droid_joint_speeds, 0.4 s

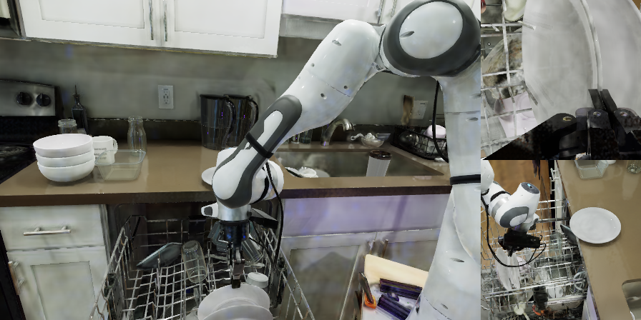R joints -5 19 6 -135 21 139 -52, 447 56 -125, -22 26 -94, -56 76 34, 4. Camera 230 548 407, 39 -85 -34, -90 -44 6

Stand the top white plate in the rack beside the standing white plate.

[0.02, 0.00, -0.02, 0.00, 0.01, 0.00, -0.01, 1.00]
